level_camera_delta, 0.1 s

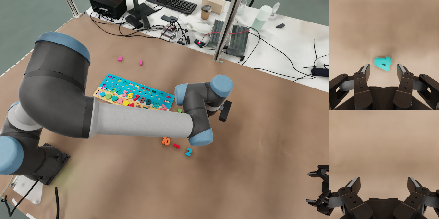R 510 601 -7, 0 100 0, -43 0 -91, 85. L 191 713 309, -1 100 0, -43 0 -90, 49. Camera 760, 0 89 45, 100 0 0

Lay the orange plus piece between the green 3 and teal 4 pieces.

R500500500500500500501 L466475506500499499501
